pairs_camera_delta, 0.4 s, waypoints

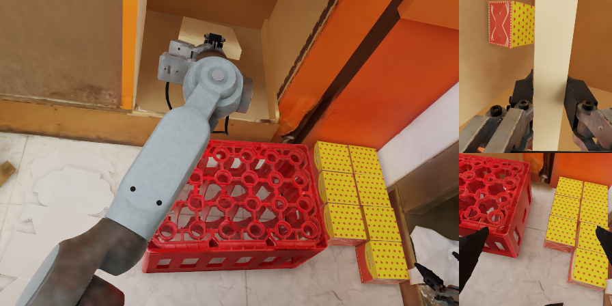R 390 200 714, -36 -40 84, 93 -12 34, 92. L -45 -241 847, -6 -47 88, 23 -86 -45, 23. Camera 863, 24 -49 -84

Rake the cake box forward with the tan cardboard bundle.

L: position x=-2 y=-57 z=+34 rotation rx=-1.2 ry=-1.1 rz=-0.6 grip=-23
